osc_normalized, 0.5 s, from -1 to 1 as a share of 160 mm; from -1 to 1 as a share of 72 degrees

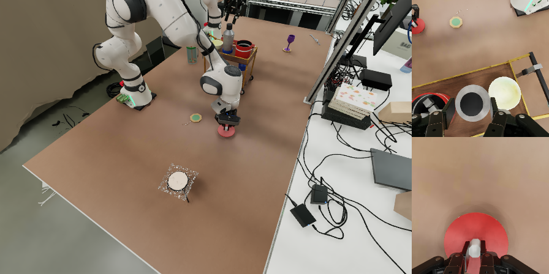R 617 -502 45, 2 0 -100, -96 -27 -2, 18. L 395 -54 392, -13 -39 -91, -97 25 2, 52. Camera 825 -1088 780, -30 52 -80, 87 49 -1

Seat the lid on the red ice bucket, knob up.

[-0.118, 0.514, 0.616, 0.026, 0.008, 0.003, 0.99, 0.208, 0.703, -0.032, -0.038, -0.010, 0.030, -0.19]
